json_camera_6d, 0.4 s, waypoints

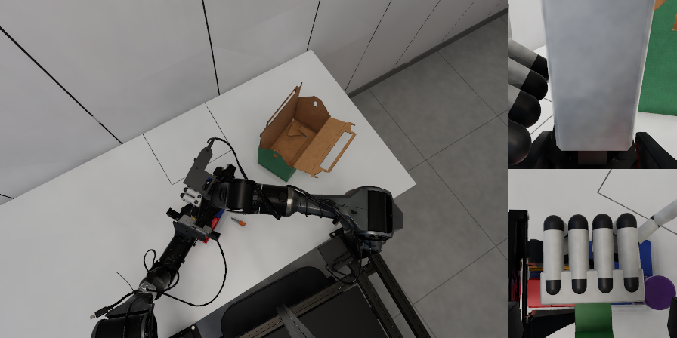R -122 65 788, -44 6 90, 46 -84 28, 83. L -139 101 897, 44 -77 46, 90 42 -15, 44. Camera 1038, 0 -31 -95
{"right": {"position": [-0.122, 0.065, 0.788], "rotation": [-0.774, -0.535, -0.338, 0.460, -0.842, 0.280], "gripper": 0.083}, "left": {"position": [-0.139, 0.101, 0.897], "rotation": [0.080, -0.478, -0.875, 0.895, 0.421, -0.148], "gripper": 0.044}}

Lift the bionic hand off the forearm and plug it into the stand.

{"right": {"position": [-0.135, 0.067, 0.808], "rotation": [-0.771, -0.531, -0.352, 0.453, -0.845, 0.284], "gripper": 0.084}, "left": {"position": [-0.138, 0.113, 0.912], "rotation": [0.104, -0.531, -0.841, 0.893, 0.422, -0.156], "gripper": 0.000}}
